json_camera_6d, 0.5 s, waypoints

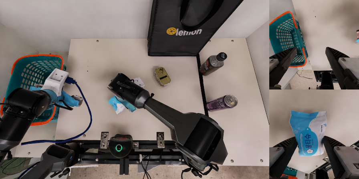R -51 47 640, -3 25 97, 58 80 -19, 76. L -299 22 554, -16 -4 99, 93 34 16, 91. Camera 834, -1 -28 -96
{"right": {"position": [-0.051, 0.047, 0.640], "rotation": [0.817, -0.553, 0.164, 0.577, 0.795, -0.188], "gripper": 0.076}, "left": {"position": [-0.299, 0.022, 0.554], "rotation": [0.338, -0.941, 0.013, 0.928, 0.336, 0.164], "gripper": 0.091}}

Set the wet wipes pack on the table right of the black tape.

{"right": {"position": [-0.035, 0.026, 0.597], "rotation": [0.811, -0.551, 0.195, 0.574, 0.815, -0.083], "gripper": 0.035}, "left": {"position": [-0.299, 0.022, 0.554], "rotation": [0.338, -0.941, 0.013, 0.928, 0.336, 0.164], "gripper": 0.092}}
